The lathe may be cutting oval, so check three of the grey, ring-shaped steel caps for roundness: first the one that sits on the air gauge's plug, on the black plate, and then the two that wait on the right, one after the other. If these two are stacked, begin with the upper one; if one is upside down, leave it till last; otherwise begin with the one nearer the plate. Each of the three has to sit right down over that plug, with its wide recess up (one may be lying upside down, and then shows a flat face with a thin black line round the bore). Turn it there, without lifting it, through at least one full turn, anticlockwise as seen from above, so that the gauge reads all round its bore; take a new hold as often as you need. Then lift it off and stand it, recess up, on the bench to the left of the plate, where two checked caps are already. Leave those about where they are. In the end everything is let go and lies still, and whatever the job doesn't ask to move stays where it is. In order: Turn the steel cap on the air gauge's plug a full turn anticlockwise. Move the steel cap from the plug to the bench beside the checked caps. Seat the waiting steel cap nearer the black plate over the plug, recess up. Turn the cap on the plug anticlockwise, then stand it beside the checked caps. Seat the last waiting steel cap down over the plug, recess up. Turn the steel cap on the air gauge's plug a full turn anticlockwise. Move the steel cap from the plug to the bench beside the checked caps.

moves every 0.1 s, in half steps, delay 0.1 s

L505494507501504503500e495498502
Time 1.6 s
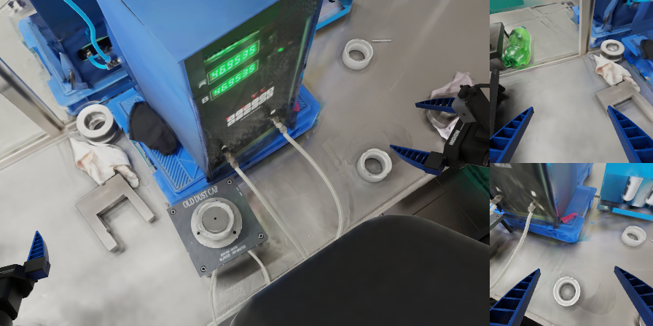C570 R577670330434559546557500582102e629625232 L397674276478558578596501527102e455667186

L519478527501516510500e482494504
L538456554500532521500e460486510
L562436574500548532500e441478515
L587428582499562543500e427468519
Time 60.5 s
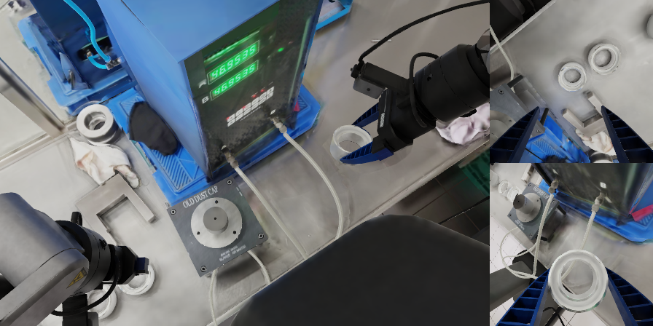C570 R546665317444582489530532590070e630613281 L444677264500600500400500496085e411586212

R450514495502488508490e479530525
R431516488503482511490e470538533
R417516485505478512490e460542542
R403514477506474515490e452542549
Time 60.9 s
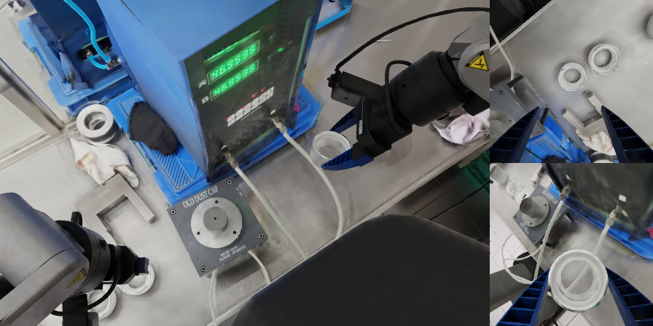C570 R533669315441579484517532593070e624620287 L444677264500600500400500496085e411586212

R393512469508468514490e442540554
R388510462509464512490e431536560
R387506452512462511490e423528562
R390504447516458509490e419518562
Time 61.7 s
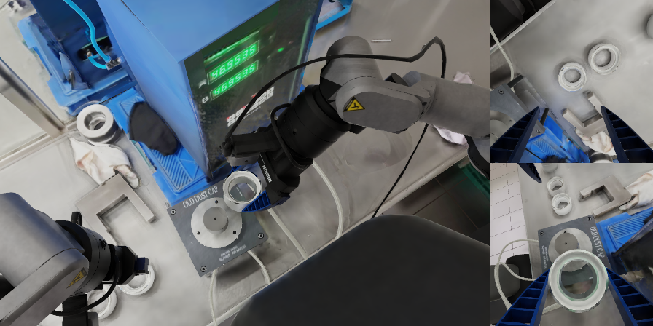C570 R494674296446578468463512592070e596628309 L444677264500600500400500496085e411586212

R449506455520466502490e432480535
R462506465516472500490e446482527
R473506478514482499490e460484518
R484504488509488500490e476490510
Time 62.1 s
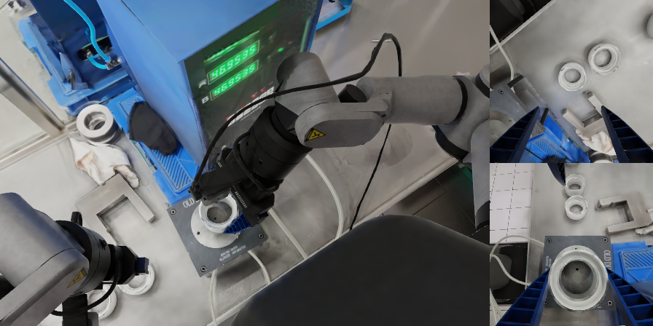C570 R487675289452581467447503585070e585625314 L444677264500600500400500496085e411586212

R494500494503494502490e491496504
hold
hold
hold
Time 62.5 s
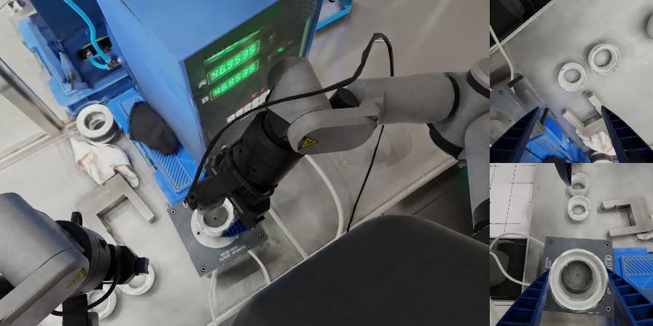C570 R486675287453582467443500582070e582624315 L444677264500600500400500496085e411586212

hold
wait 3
R499508502
R497516501
R500518500
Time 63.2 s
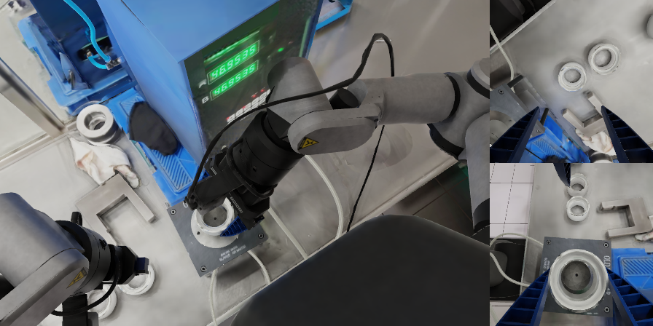C570 R485676288452582468443499582070e583624315 L444677264500600500400500496085e411586212

R499518497
R500520500e501494503
R501520498e501494503
R502518504
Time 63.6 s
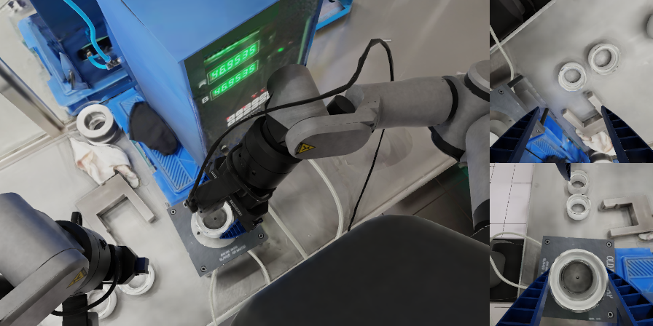C570 R485680287452582467443500582070e583625315 L444677264500600500400500496085e411586212

R499516502
R500516500
R501514498
R500512500
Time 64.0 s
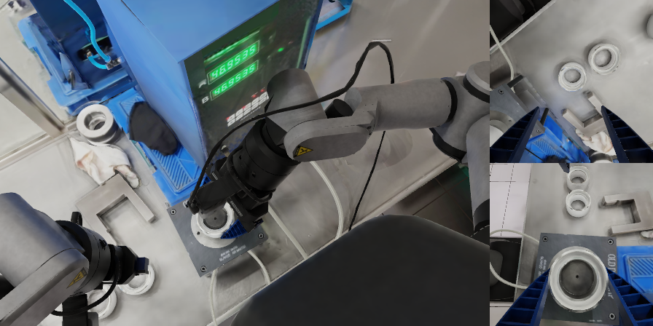C570 R485683288452582468443499582070e583626314 L444677264500600500400500496085e411586212

R500512500
R500512500
R500510500
R500510500
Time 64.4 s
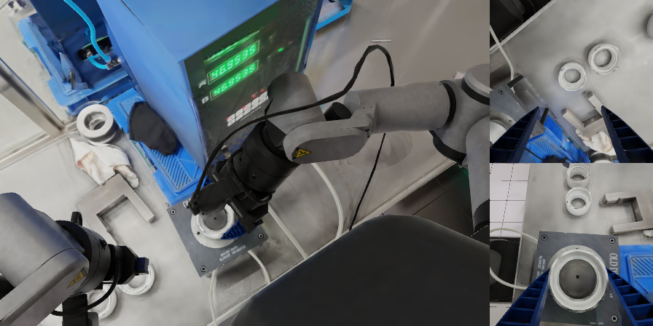C570 R485684288452582468443499582070e583627314 L444677264500600500400500496085e411586212

R500510500
R501510498
R500508500
R500508500
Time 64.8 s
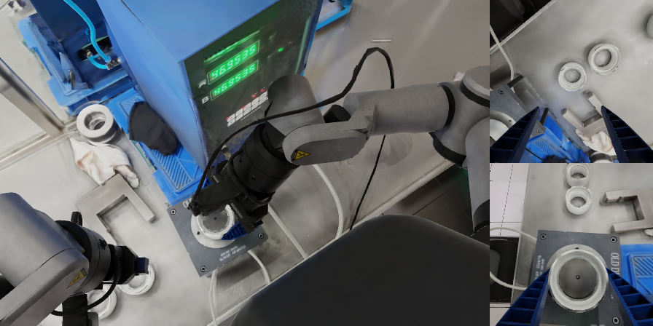C570 R485686288452582468443499582070e583627314 L444677264500600500400500496085e411586212

R500508500
R500510500
R500510500
R500508500
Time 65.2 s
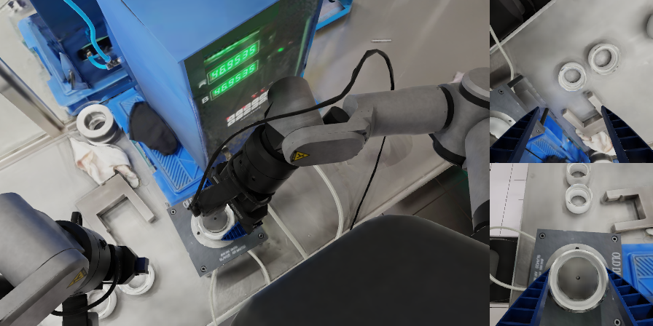C570 R485687288452582468443499582070e583628313 L444677264500600500400500496085e411586212

R500506500
R500506500
R501506498
R503506499
